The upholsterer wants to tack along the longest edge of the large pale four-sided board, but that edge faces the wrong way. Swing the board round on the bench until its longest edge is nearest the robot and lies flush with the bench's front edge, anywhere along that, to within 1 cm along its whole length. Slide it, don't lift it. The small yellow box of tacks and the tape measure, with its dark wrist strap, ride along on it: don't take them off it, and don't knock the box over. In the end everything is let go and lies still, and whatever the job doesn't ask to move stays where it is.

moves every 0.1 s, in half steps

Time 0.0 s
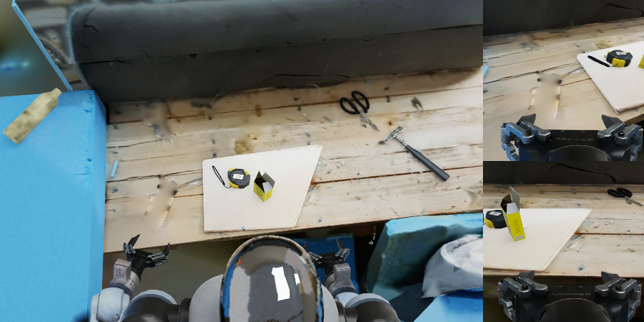C566 R564835332491561579599500511103e575758188 L427837334521560577597500475104e421753194

R501500512498498498460 L508500502498498498460
R499500524496496496460 L516500501494498498460
R498496552494492492460e558540549 L534500506490494494460
R495496570492490490460e573554571 L547498510488492493460
R495492570496490490460 L549496510490494492460
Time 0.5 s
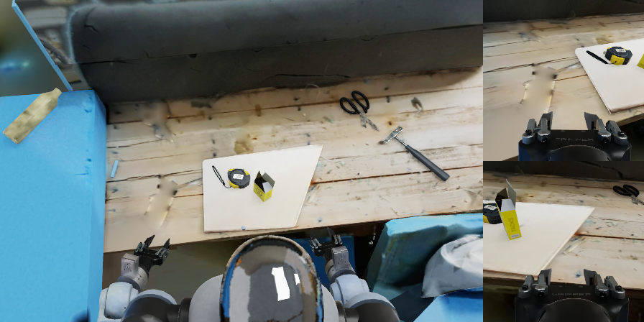C566 R564836342491566575598495517044e585766198 L434838334519566573598494479044e423756195

R493496566494490492460 L547496510490494492460
R497506568490490490464 L549500510488492491464
R499498572492490490477e542546590 L551498512488492491477
R495502570492490490492e644502631 L551500512488492493492e493520520
R497506572491488488500 L553500512488492493500e487520525
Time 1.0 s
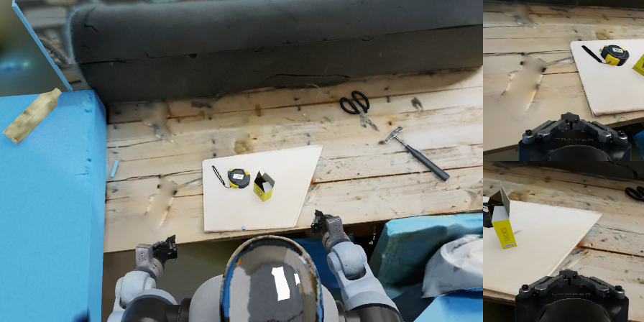C566 R563836359490573568596490525000e602773223 L445839335518573566598486488000e425761199

R505508566491486484500e666448674 L550502508488496493500
R501508568489488486500e610448667 L551504510488494491500
R499510572489488488500 L551506510486492491500e456516542
R503506572491490488500 L549504510488494493500e422504552
R505510568491490488500e534448637 L546506508488498497500
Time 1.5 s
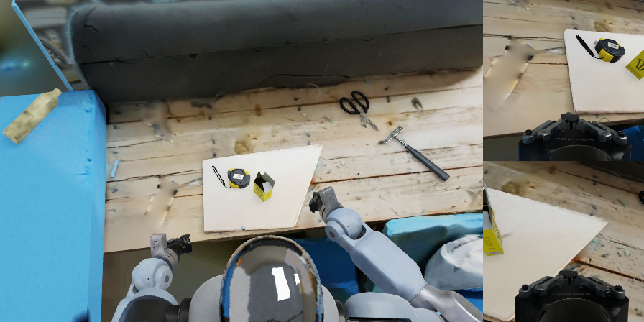C566 R562839375491580559592485535000e627762262 L456841336519580557598478497000e418766208

R503510574491488486500 L554510507488494493500
R509506574491490486500 L551508510488494493500
R505510572491490488500e500444620 L548510508488494493500e471522559
R507514574491490486500 L547514510486494493500e479526561
R509512574491492486500 L546514508488496495500
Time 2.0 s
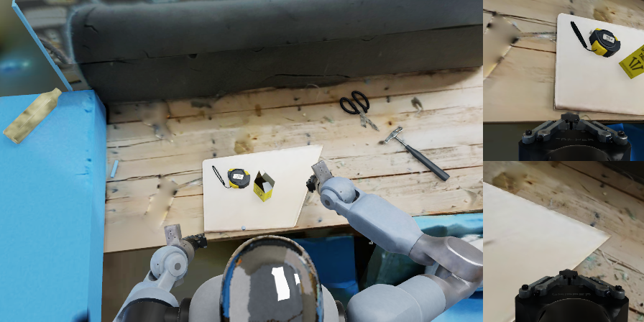C566 R562843392494586551587480545000e628749292 L468844337521585548596472507000e412772221

R505514570489490488500e471442605 L547514510488494495500
R507514574489490488500 L552516508486492491500e514534549
R512510576493492488500 L547514510488494493500e506528552
R509516572491492488500 L543516510488494495500
R509522570489490486500e436450591 L548520508486492493500
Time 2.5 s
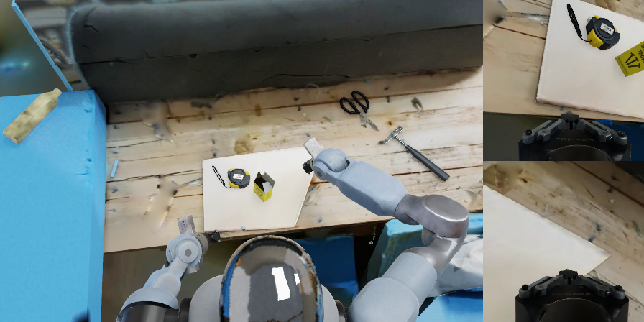C566 R561847408497591542580478555000e617738315 L479848339524589539593468517000e417779231

R511516574491492486500e430454583 L550518508486492491500e514526549
R516512577491492486500 L546520508486492493500e499518558
R516520575491492486500 L541522510486494495500
R515518573491492488500 L546522508486494493500
R515516563492494490500e408488550 L540520508488494495500e506512548
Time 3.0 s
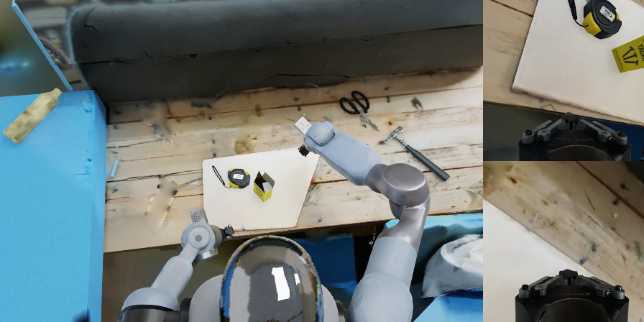C566 R560853424501594533573477564000e597733331 L491853340528592528589464528000e423785241

R521512557496498490500e412492540 L532516506490494494500e486504551
R516508549498496490500 L520514507494496498500
R514508539498496492500 L518514503494498498500
R513508531498498494500 L520510501494498498500e482496537
R511508524498500496500 L514508503496498498500e468492544
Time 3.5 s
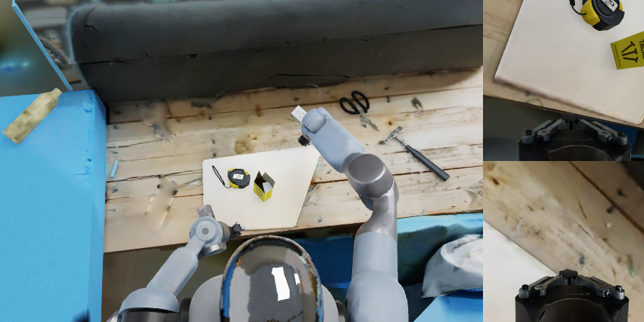C566 R561855433505595530569475568000e580734338 L497856341530592524587463533000e421786250

R509504516 L504506504
R507504514500500496500 L508506502498500498500
R505504514498498496500 L510506502496498498500e485494525
R501506514 L510506504e483494531
R507504518498498496500 L506506504498500500500
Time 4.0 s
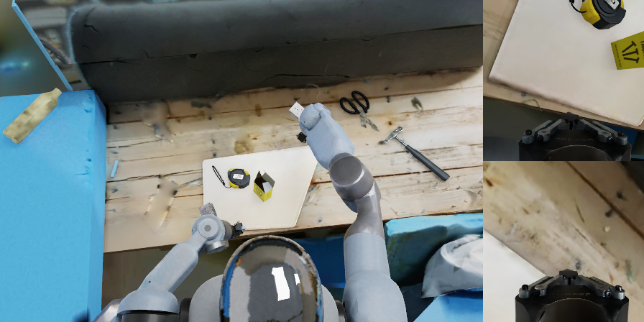C566 R561856437506596528568476570000e570738338 L499857341530593522586463535000e417785256

R509504512e439532491 L506504500
R508498510e474514495
R514496505 Le492496508
R506498502 Le492496508
hold
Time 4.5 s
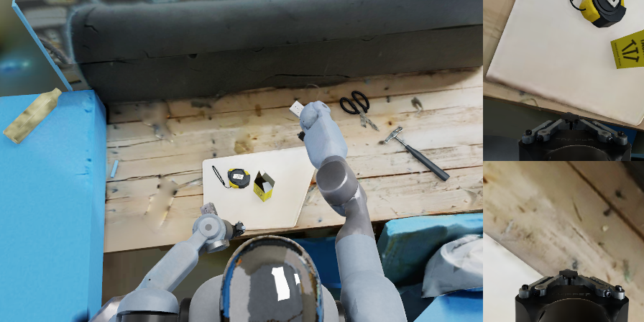C566 R562857438508596527567475570000e563742336 L500858341531593521586463535000e417784258

hold
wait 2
R504514502502500500500 L502514502
R508526502 L502526504
R510532498502502500500 L500528504
R508522494 L496520500e485492513
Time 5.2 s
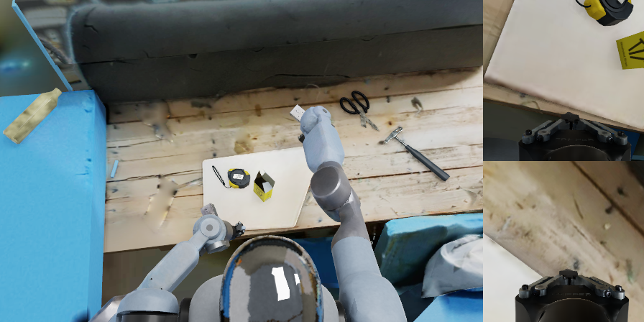C566 R563861438508595530567473569000e560746335 L500862342531593521586463535000e417784258

R502512492 L492512498e477488513
R500510490 L486510497
R499512486 L490508496
R499514484 L488510497
R497512484e559472511 L486512495
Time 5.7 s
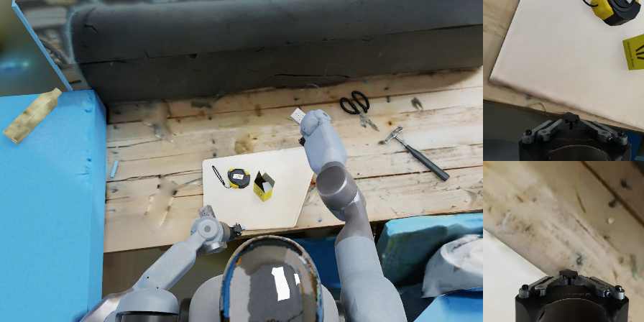C566 R565863436509595530568472568000e564745335 L497864341531593522586463535000e413783260

R491506486 L490508496
R482506491 L494504498e486492507
R490504494 L494504498e486492509
R496504494 L494504498
R496504496 L496504498
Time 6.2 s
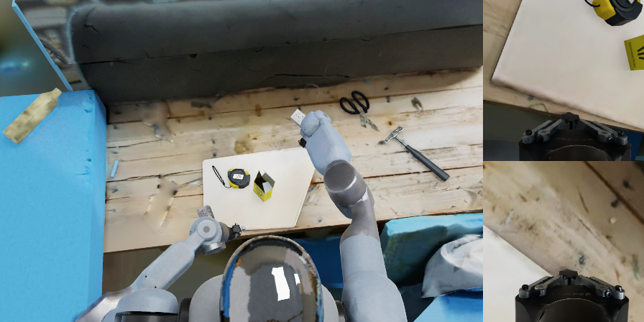C566 R563863435508595530568473569000e568743336 L497864341531592522586463535000e411782261

R496504496 L496504498
R498504496 L496504498
R498504496 L496504498
R498504496 L496504498
R498504496 L496504498
R500504496 L496504498
R498504496 L496504498
R498504496 L496504498
R500504496 L496504498
R500504498 L496504498
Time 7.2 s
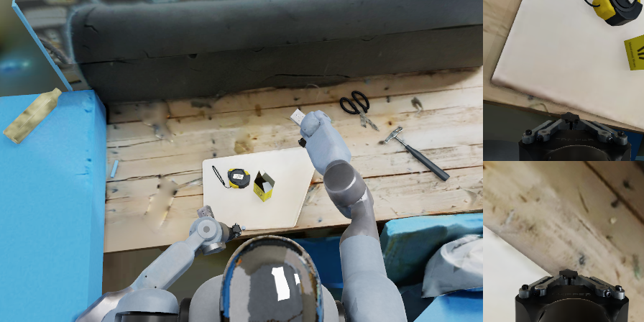C566 R563863435508595530568473569000e568743336 L497864341531592522586463535000e411782261

R498502498 L496504498
R500502498 L496504498
R500504496 L496504498
R498504496 L496504498
R498502498 L496504498
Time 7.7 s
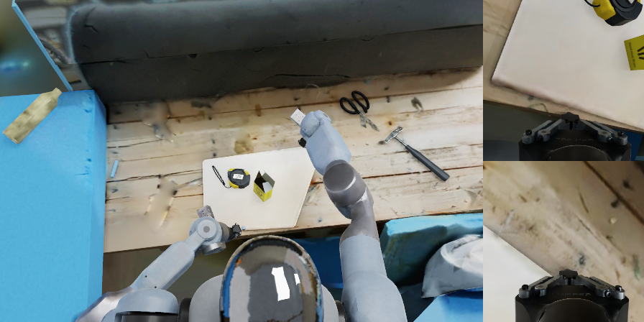C566 R563863435508595530568473569000e568743336 L497864341531592522586463535000e411782261

R500502498 L496504498
R500504496 L496504498
R501500488 L500496506
R505498480 L505488512498500498500
R507500470496500500500 L503490514500500500500
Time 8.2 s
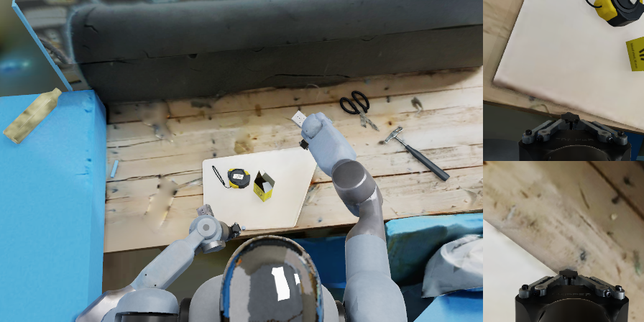C566 R564863433508595530568473568000e574740336 L496864342531593521586464535000e411782261

R505502470494500500500 L499490516
R516500457486500505500 L487492515502498504500
R529500443476502507500 L475494513502496508500
R541500432474504507500 L467490520504494506500
R541502430476504507500 L463490526508494504500e478486503
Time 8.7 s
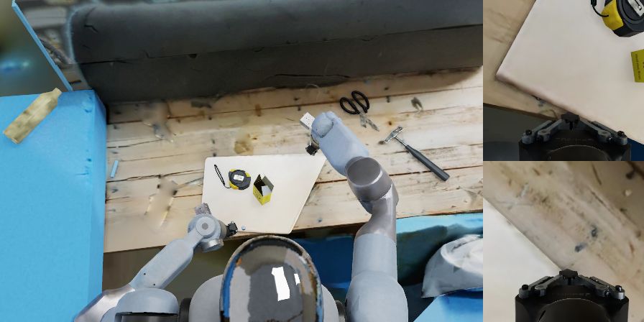C566 R569863421502599515570487570000e582736336 L491864343526594521587468537000e410781262

R533504442482502507500 L469490525508496504500
R525504441488502511500 L473490523504498502500
R523502431491502514500 L473490525500498500500
R519504437493502512500e557470487 L475490527
R509502438493500512500e549468488 L473490531502496500500
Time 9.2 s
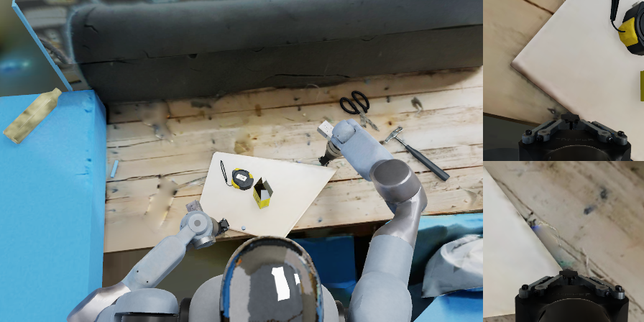C566 R576863408492599508572500569000e597730332 L484864346524595522587469539000e407779263

R509502428493498512500 L471488531500498498500
R511504433492500510500 L475488531
R503502436496500510500 L478488535500498500500
R501498430497502512500 L480490535
R501500434496502510500e541474478 L482488535e483486527
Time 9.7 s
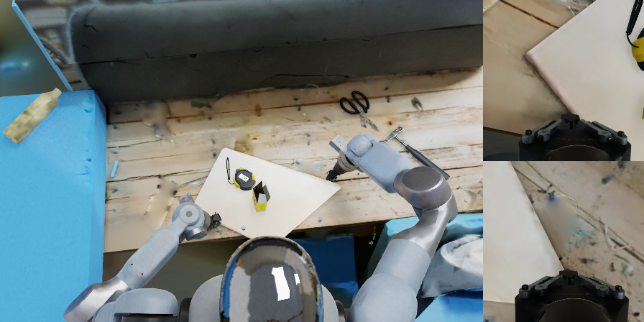C566 R579863393483598506573509568000e610725326 L477864350523595519587471540000e405777266

R495500436498500510500e535474480 L484488535502502498500e481482531
R494500424498500510500 L482490537500504500500
R497502434496502508500 L490488535
R489500438496500506500 L492490534
R487496433498502506500 L490490537502504498500e488484537
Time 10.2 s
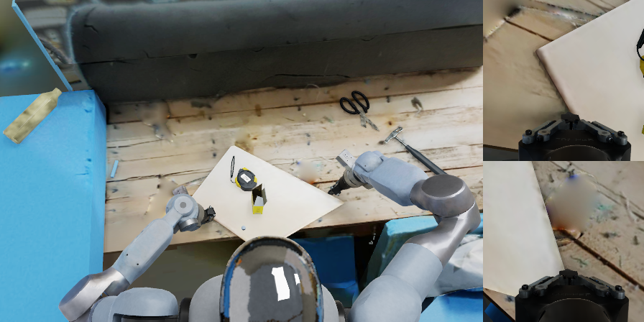C566 R580863379477597505574514566000e620721319 L472864355522596518588473539000e402774271

R487498437498502506500 L492488536e484480539
R481496439498502506500 L492488536502504500500
R479496435498504506500 L494490538500506500500
R481496439496504506500 L498490536
R477496441496504504500e515486485 L502490538502506498500e492480540
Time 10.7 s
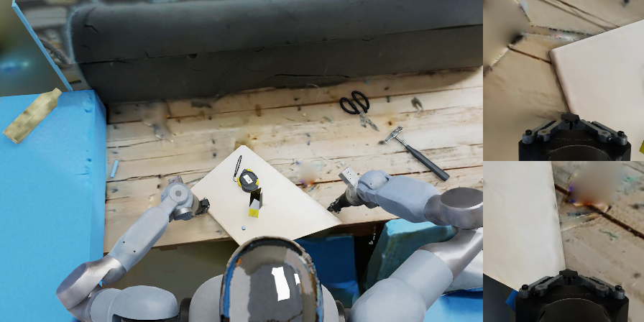C566 R577863364473596505576518563000e627719311 L467864362521597516590475536000e400771279

R475496435496508502500e517486481 L506490538500508498500e490474549
R475496441496506502500 L504488536502508498500
R471496443494508502500 L506490536502510496500
R469496439494514502500 L506492538500512496500
R469496447494510504500 L508490536500508498500e496474546
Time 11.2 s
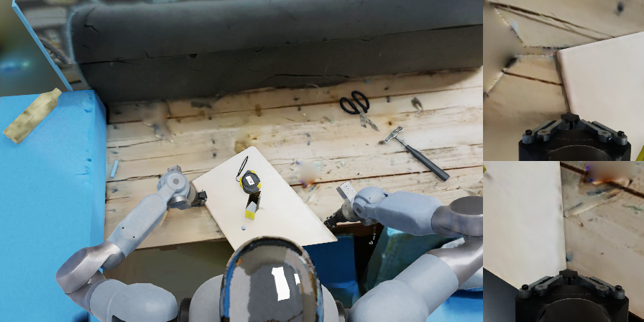C566 R573863350473596504581521554000e631718306 L464864369521597513592476530000e400767288

R465498444492512502500 L512490537500508496500e495468554
R461498440490520500500 L512490541500514496500
R464496450492514502500 L510490536500512496500
R462496454492514502500 L514490535500512496500
R458498454492522500500e498506500 L516494537500516496500e503456564
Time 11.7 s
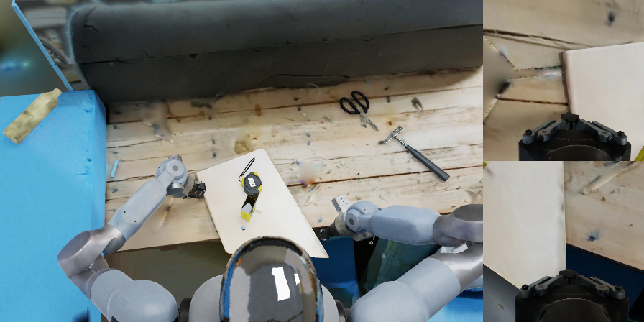C566 R566864337473596501589524539000e633720303 L464864377524597509595475521000e401762298

R460498458494516502500e496504504 L518492535500512496500e497448564
R456498458494514502500 L514490535500516498500
R454498458492518500500 L514494535500520498500
R456498460494512502500 L514492533502514498500
R452494466496508502500 L516490535504516500500
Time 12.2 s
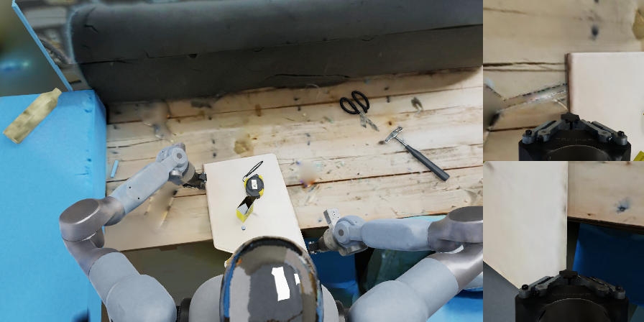C566 R557864326473596499593526524000e632723304 L465863385525597506596474509000e402747315

R448494464496512500500 L520496533502520498500e536426576
R451494470496506502500 L519492529502518500500e533436567
R447494472500502502500 L516490533504518502500
R445494477506504500500e490530500 L520496533504522498500
R449494474e494528496 L519496527504518498500e546456548
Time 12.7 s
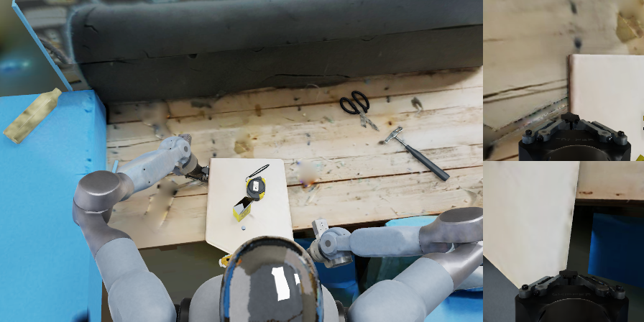C566 R546865317474596499595526518000e630729305 L467863392527596504596473493000e411735329

R445492475506498504500 L521494529504520500500
R441494481510496500500 L523496531506524500500
R445494481506494502500 L523494525506518500500
R445494483508492502500 L527494525506518498500
R441496487512492499500 L531498529506524498500e553486528
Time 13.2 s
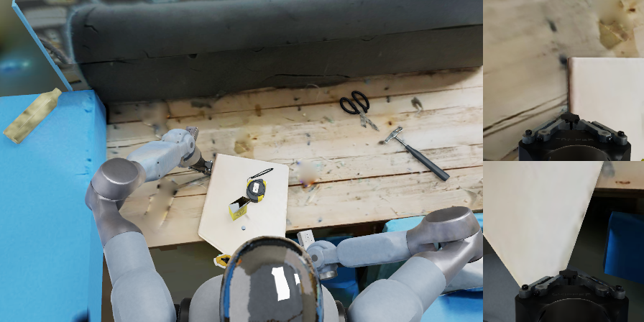C566 R534864311474597505594524524000e625735308 L470863399527596504594475475000e421731335

R445494485508492502500 L531496523504518498500e549482528
R445494489504492502500e473532511 L531496521506520498500
R440496495506490498500e463538516 L531498525508524496500
R444494499504492500500 L531498521506518498500
R444496501502492502500 L535500516506518498500e545498514
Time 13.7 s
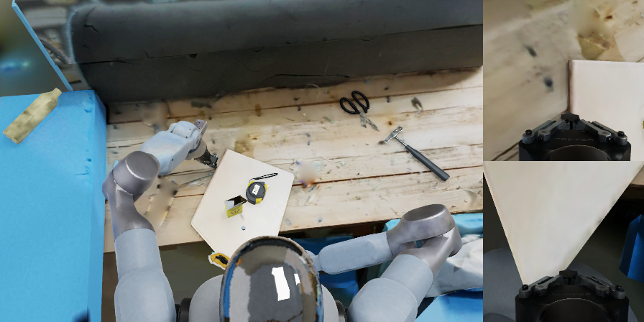C566 R520864305474597505592523532000e615745313 L475863406529596505587476457000e432730340

R440498505504490500500 L541502518508524496500e553500514
R446496507504492502500 L535500512506520498500
R447496513504494502500 L533498514506518500500
R441500515504494500500 L539500516508524500500
R445496515504494500500e462526510 L537500512506518498500
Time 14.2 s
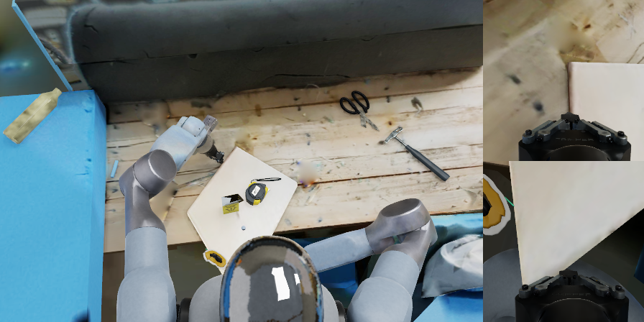C566 R506864304473596503589524538000e605750317 L481863412529595507578480441000e441731342

R449496518506496498500e462528506 L538502508508516500500
R439500523508496498500 L541504510512520501500
R445496523506496502500 L540502506508518500500
R451498526508498500500 L542502502506516498500
R443500533510498498500 L546504506510518498500
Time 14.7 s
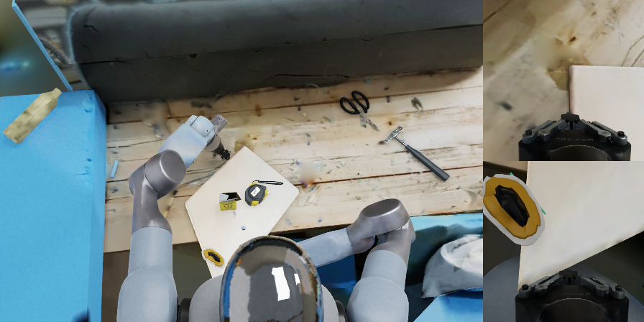C566 R493864305474597506588521543000e595757319 L488863417529595512570487429000e446732342

R445496529508498500500 L542504500508514498500
R452498534508500500500e466524496 L544504498506512498500
R444500541512500499500e461530490 L548504500508516498500
R450496536510502504500 L546504496506514496500
R454496538510502502500 L544506492504512494500
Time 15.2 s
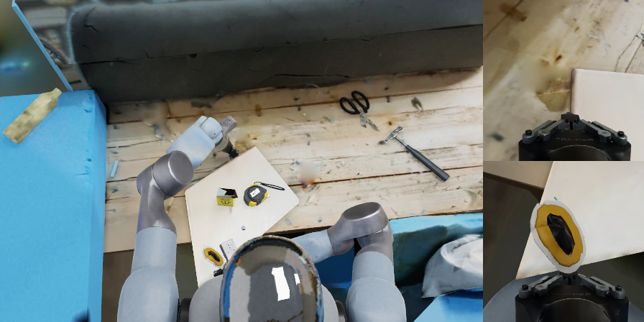C566 R480864308473596510587519545000e583763319 L495863420532593517561493421000e450733342

R448500549512502497500 L548506494508512494500
R450496544512502499500e462524492 L544506490506510496500e500514494
R456498548512504501500e471528481 L545506486504510494500e498518494
R452502552512504501500 L555506485504508490500
R460496548512504499500 L547508484502508492500
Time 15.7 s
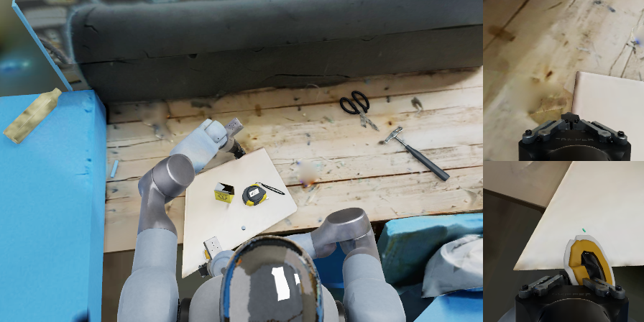C566 R467864315473595518587517546000e574768317 L503863422537590522555498417000e450736341

R464494552508502508500e489514488 L547506482502508494500
R465496554507502514500e507516482 L545506484504508494500
R468496554507504514500 L547506484504508494500e500518494
R484498539506502508500 L533508480500506494500e496518492
R488498537504502506500 L533506478496502492500
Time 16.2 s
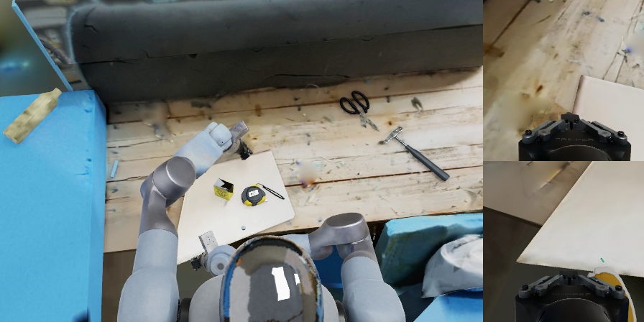C566 R458863321464591520585524547000e573771314 L510863422541588525552500414000e451739340

R488496539504502508500 L529508479498504496500
R488496543506504508500e507510486 L531506479
R492496540506504506500e507514484 L529506479500504496500
R494498534504504504500 L527506479498504496500
R496498534 L525506479498504496500
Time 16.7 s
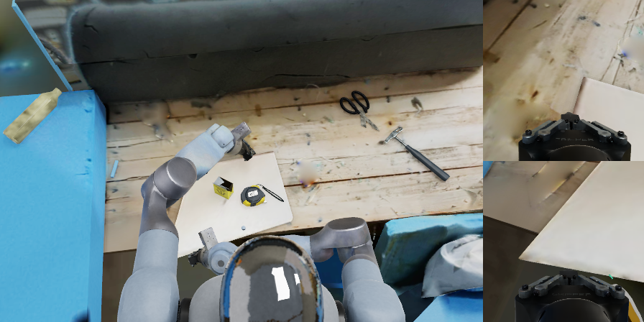C566 R454863325458588521584528547000e574773312 L513863422543587526551501414000e451739340

R498498534504502502500 L523508479e496514494
R496496534504502504500e506504494 L523508479e494516492
R498496534506502504500e508506490 L523506479496502496500
R501498530504504502500 L519506479
R505500526 L515508479
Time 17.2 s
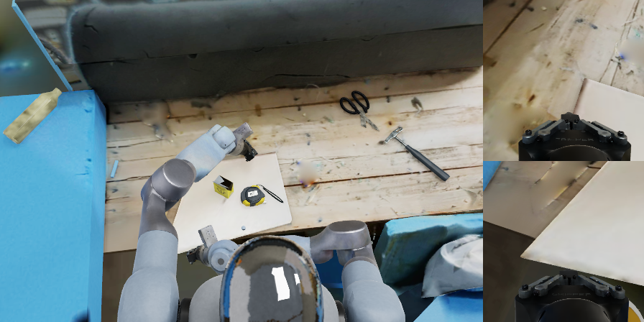C566 R452862327455587522583531547000e574774310 L514863422543586526550501413000e451741339

R507498524 L515508479
R507498524 L513508479
R507498524 L513508479
R507498524 L513508479
R507500520 L511508481
R505500516 L509508484
R505500512 L507508486
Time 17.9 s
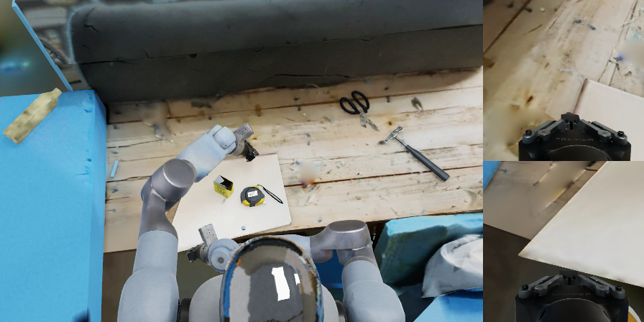C566 R453862328456587523583530547000e574774311 L515863421544586526550501413000e451741339

R505500512 L507508486
R504500508 L505508486
R502500506 L503506488
L503506488
L503506488
L503506488
L503506488
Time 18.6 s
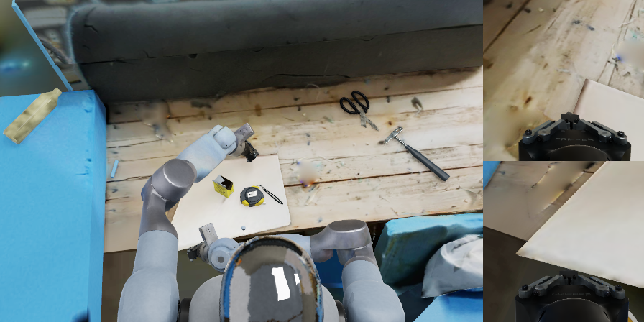C566 R453862329456587523583530546000e574774311 L516863421544586525550500413000e451741339

L501506488
L500506492
L500506492
L500506492
L500506492
L500506492
L500506492
L500506492
L500506492
L500506492
L500506492
R494500504502500504500 L506506490500502500500
R490500506502500506500 L511506487
R488500509502500508500 L513506485502502498500
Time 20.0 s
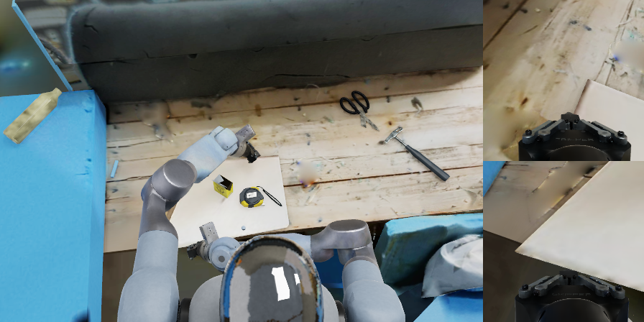C566 R452862331453585525582532547000e575774311 L517863420545586526549501413000e451741339

R492502502 L509504488
R494504502 L509504488
R490502502500500504500e501512484 L511502487498502500500
R486500505502500506500e501514482 L513502485498504500500
R492502500 L511502487e496512494
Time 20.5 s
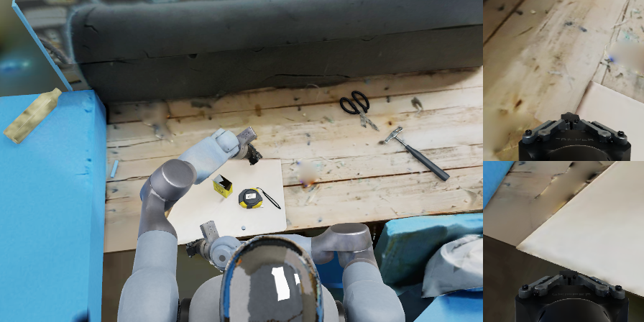C566 R450862333450583526581534547000e575775309 L519864418545586526548501412000e450741339

R496502496 L508502490e494512494
R496500494 L508502492
R496500494 L504502494
R496500494 L504502494
R496500494 L504502494
R496500494 L504502494
R496500494 L504502494
R498500496 L504502496
R498500496 L502502496
R498500496 L502502496
R498500496 L504502496
L504502496
L502502496
L502502496
R501500488 L500500510
R503500478 L499500524
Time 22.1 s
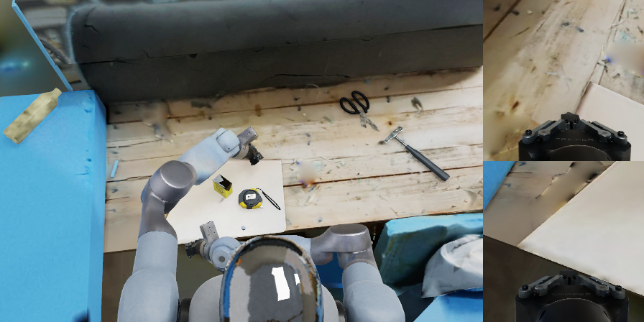C566 R449862332450583526581534547000e576775308 L520864418546585523547499412000e449742339

R517480479 L485480521
R531460488 L463460514
R546438500e562488491 L440434507
R556428505e574484489 L438418503e392442503
R562426503500500502540 L438412497502500498540e392446493
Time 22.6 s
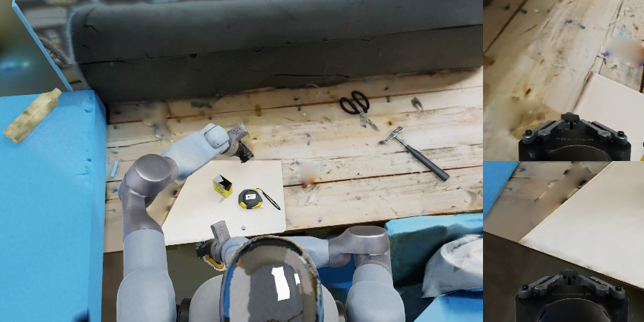C566 R461851330451583526582534547003e587773306 L509854416545587522546499411003e436734339

R560424501500498502540 L444410497502498496540
R546436504500498502540 L456424502504498498540
R536450504502500502540 L466440508506500498540
R518474501502500502540e524494489 L484464509504500498540
R506490502500500500540e508502492 L491478516504498500540
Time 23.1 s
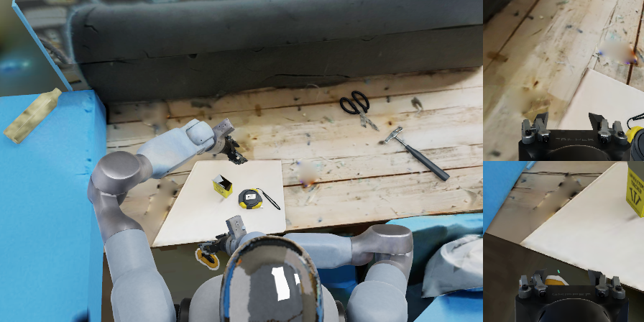C566 R470840331450582526581534547072e598768306 L501843412546586522546498411073e421726337

R500498500498500500538 L497486518504498500538
R500498502500500500524 L497486520504498500524
R500500502500500500512 L495486520504498500512
R502500500 L495486520
L497488516
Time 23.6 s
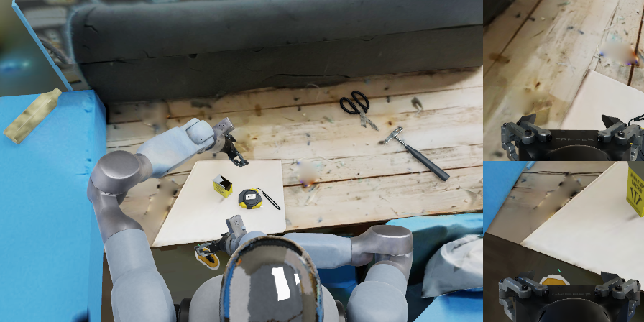C566 R470840331450583526581535547103e598768305 L500842414546586523547499412103e421726337

L498492510
L498496506
hold
hold
hold
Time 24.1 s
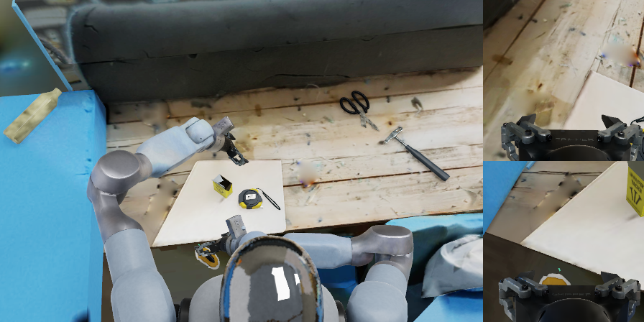C566 R470840331450583526581535547103e598768305 L500842415546586524547499412103e421725337

hold
hold
hold
hold
hold
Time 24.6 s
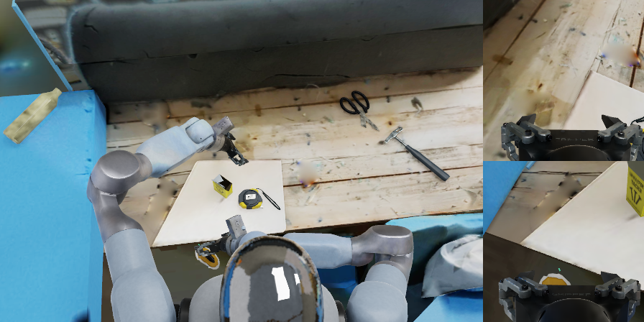C566 R470840331450583526581535547103e598768305 L500842415546586524547500412103e421725337

hold
hold
hold
hold
hold
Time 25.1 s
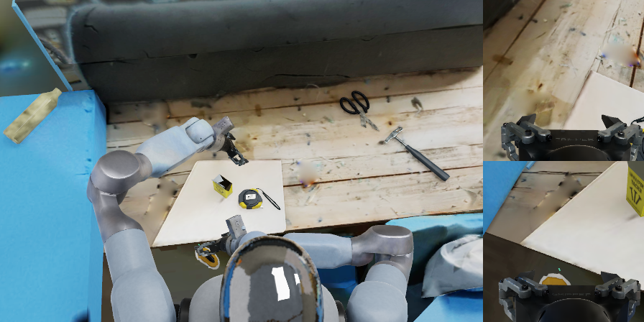C566 R470840331450583526581535547103e598768305 L500842415546586524547500412103e421725337

done
